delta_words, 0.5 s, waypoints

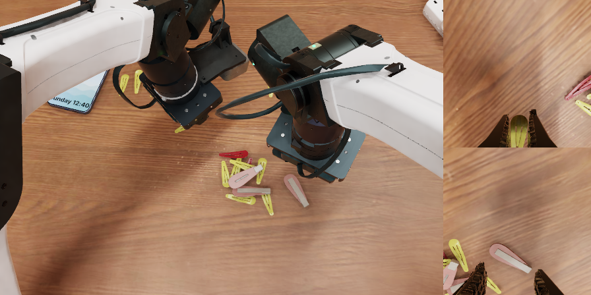R 85 629 286, 5 99 11, 86 2 -50, 35. L -74 641 369, 12 99 10, 64 0 -77, 12. Camera 699, -5 90 44, 100 6 0

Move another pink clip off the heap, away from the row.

R left 69 down 10 away 6 tipaway 1 cw 24 open 1 L left 28 up 12 away 62 tipaway 2 ccw 22 close 12
